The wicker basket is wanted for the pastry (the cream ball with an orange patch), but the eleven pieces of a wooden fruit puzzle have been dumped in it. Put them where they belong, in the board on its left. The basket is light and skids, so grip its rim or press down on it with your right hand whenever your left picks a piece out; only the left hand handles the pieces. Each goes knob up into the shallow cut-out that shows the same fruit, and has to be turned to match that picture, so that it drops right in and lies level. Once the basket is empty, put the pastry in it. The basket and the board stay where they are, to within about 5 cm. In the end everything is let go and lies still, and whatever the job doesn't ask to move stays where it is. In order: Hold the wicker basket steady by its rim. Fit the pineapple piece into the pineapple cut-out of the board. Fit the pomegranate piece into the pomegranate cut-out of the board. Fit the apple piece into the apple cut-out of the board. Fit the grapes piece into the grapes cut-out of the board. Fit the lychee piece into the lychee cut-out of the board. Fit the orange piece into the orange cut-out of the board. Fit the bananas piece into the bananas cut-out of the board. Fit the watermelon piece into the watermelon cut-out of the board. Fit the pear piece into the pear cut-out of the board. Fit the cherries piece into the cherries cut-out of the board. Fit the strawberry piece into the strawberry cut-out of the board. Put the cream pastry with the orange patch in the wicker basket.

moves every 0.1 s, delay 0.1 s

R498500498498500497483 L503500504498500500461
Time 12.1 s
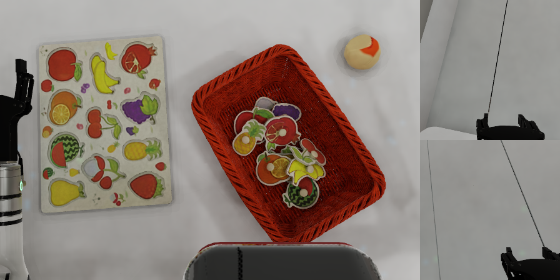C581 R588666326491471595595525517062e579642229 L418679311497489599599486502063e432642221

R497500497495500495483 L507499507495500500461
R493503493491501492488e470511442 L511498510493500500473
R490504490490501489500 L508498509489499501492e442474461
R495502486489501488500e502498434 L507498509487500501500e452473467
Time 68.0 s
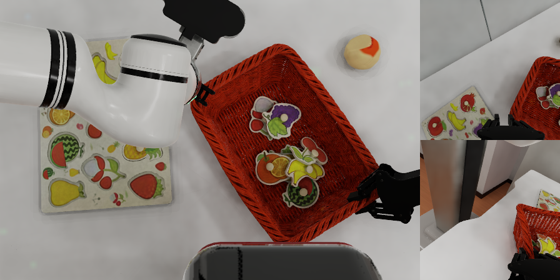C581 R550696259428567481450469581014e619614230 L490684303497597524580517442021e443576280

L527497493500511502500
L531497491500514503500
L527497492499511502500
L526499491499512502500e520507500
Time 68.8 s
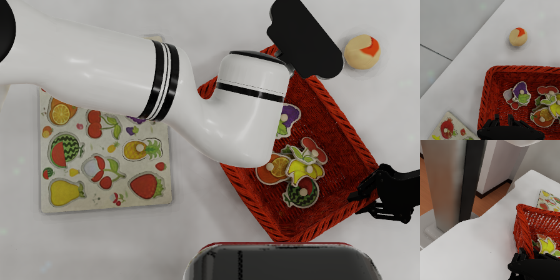C581 R550696259428567481450469581014e619614230 L511684297498597524556521420021e461578280

L527505490499511502500
L523509491499511502500
L523513494500512502500
L524513492499511501500
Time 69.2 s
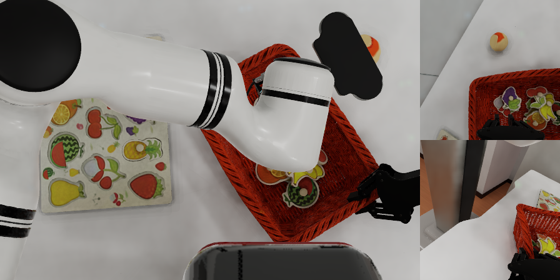C581 R550696259428567481450469581014e619614230 L521687295499597524540522411021e469582278

L516514494499508502500
L510514497500505501500
L507513497500504500500e505514497
L505511499500503500500e502512498
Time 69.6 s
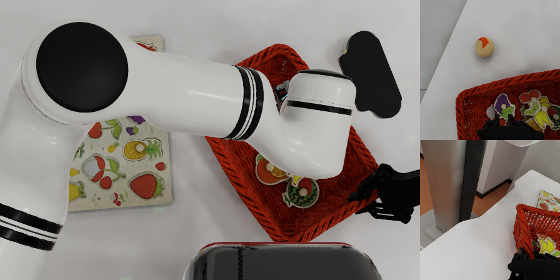C581 R550696259428567481450469581014e619614230 L526692293500597523532522408021e474586276

L503509499499502501500
L503507499499502501500
L503507499500502500500
L503507498
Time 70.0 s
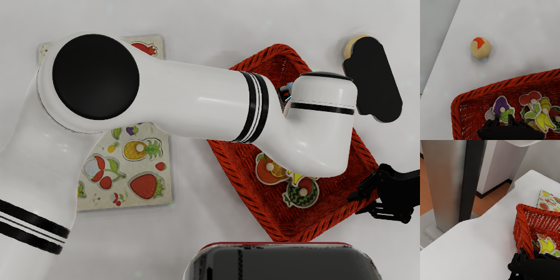C581 R550696259428567481450469581014e619614230 L527696293500597523529522407021e475589275

L502507499500502500500
L502505500
L501502500
hold
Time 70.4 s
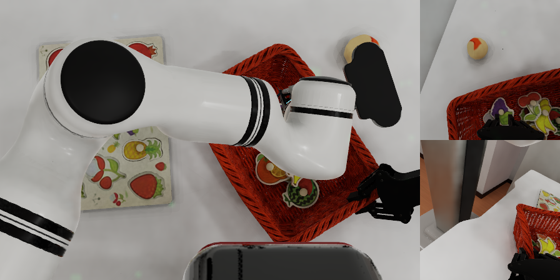C581 R550696259428567481450469581014e619614230 L527697293500597523527522406021e476591275

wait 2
L501503501
L501506501
L500507501
L500507501
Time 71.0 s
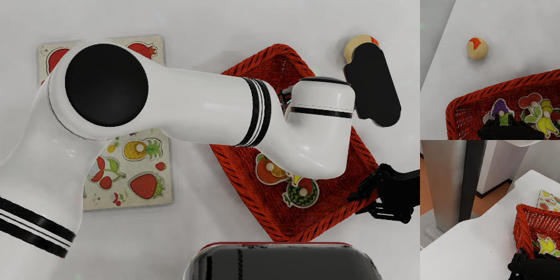C581 R550696259428567481450469581014e619614230 L527699294500597523527522406021e476592274

L500507502
L500505500
L500505500
L500507501
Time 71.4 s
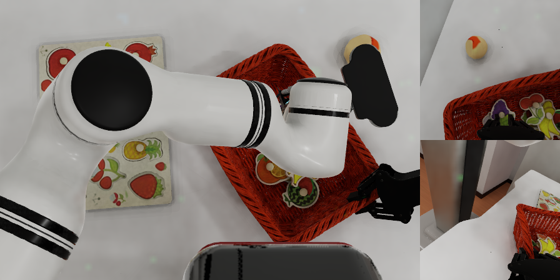C581 R550696259428567481450469581014e619614230 L528701294500597523527522406021e477594274

L499508502499500501500
L500507501
L501507500
L501505498
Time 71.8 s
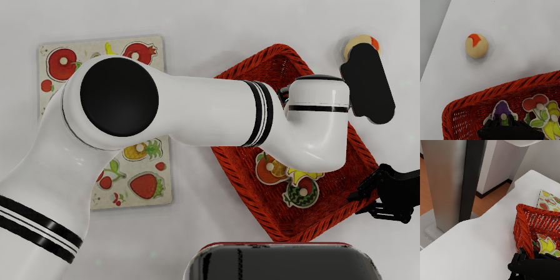C581 R550696259428567481450469581014e619614230 L527704295499597523527522406021e477596273

L500505499
L500506501
L500506502
L500506500e504499498
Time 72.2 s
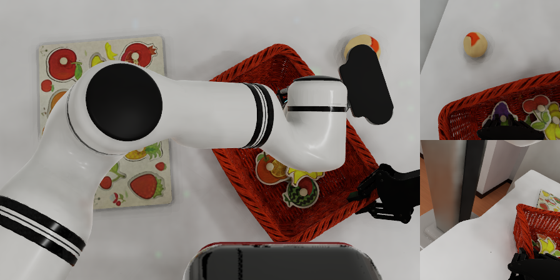C581 R550696259428567481450469581014e619614230 L527706296499597522527522406021e478597272

L500505500e504498498
L502503500
L501503501501500500493
L500503500500500500493
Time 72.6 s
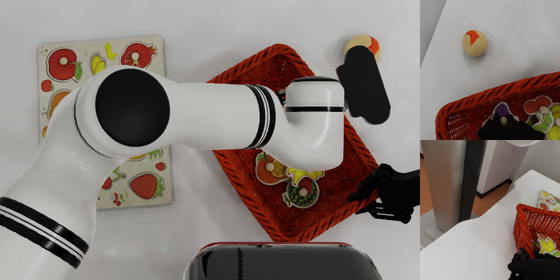C581 R550696259428567481450469581014e619614230 L527708296499597522527522406018e479597272

L501502501500500500489
L501501500500499500491
L501500499500500500492
L501500499500500500495
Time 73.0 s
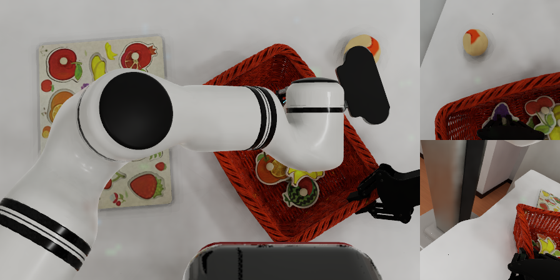C581 R550696259428567481450469581014e619614230 L527708296499597523528522407012e479598271

L501500499500500499495
hold
hold
hold
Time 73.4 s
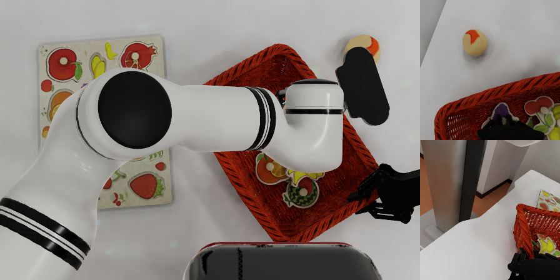C581 R550696259428567481450469581014e619614230 L527708296499597523528522406012e479598272

hold
L500498500
L500496500
L499490501
L499484502
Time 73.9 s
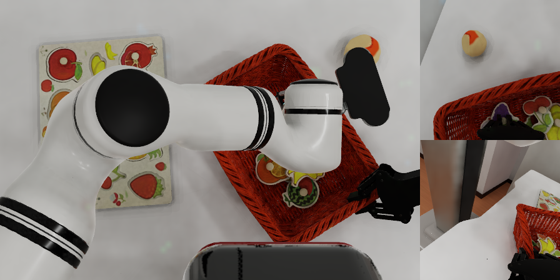C581 R550696259428567481450469581014e619614230 L527707295500598522528521406012e478596272

L499481503500497500490
L497481504500494500490
L494481504500489499490
L492481503500486499490
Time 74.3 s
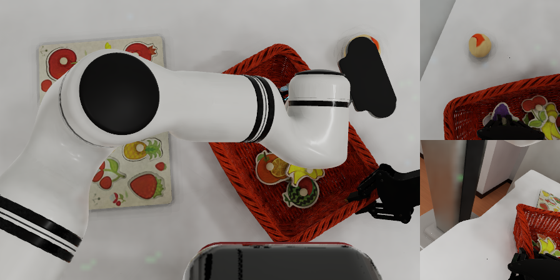C581 R550696259428567481450469581014e619614230 L527700295499598521537520409012e477591274

L489480504501484499490
L487480504501483498490
L485481505500482498490
L483481507500482499490
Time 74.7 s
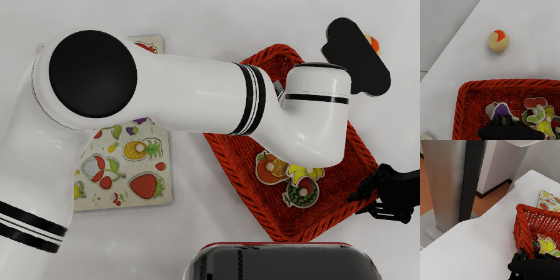C581 R550696259428567481450469581014e619614230 L522693295497598520559518421012e473586276

L481484505500482499490
L481485504501482499490
L480486504501482499490
L480487505501482498490e482496505
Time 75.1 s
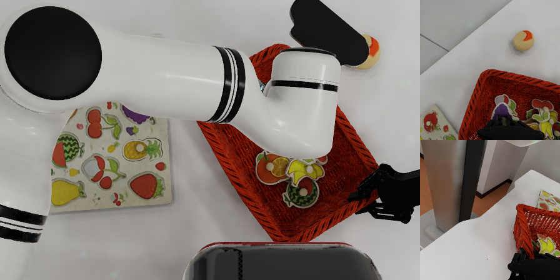C581 R550696259428567481450469581014e619614230 L515687296494598518578516439012e468582278

L478488505501481498490e481498505
L476490505501481499490
L477491505501482499490
L478491505501482499490
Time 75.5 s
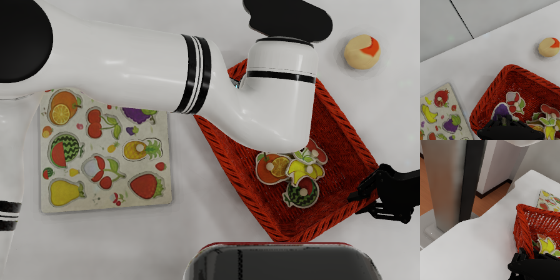C581 R550696259428567481450469581014e619614230 L507684296492598517592513463012e462580280

L477492504501482499490
L476493504501481499490
L476495504501481500490
L476496504501482500490
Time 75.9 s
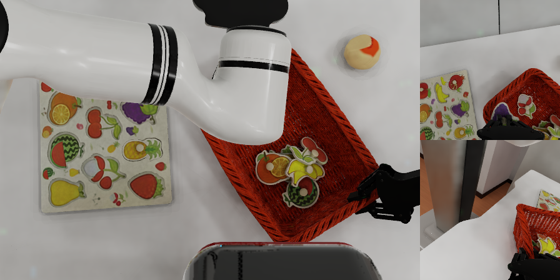C581 R550696259428567481450469581014e619614230 L498681298490598515599512489012e456578280

L476497503501482499490e482504501
L474498503501481499490e481505501
L474500504501481500490
L476501504502482500490
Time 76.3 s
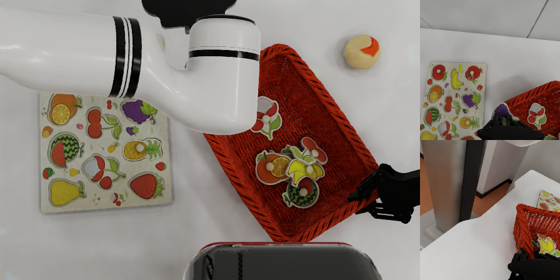C581 R550696259428567481450469581014e619614230 L490681298488598513598510516012e450579281

L476503503502482500490
L475505503502482500490
L476506503502481500490
L476507503502481501490
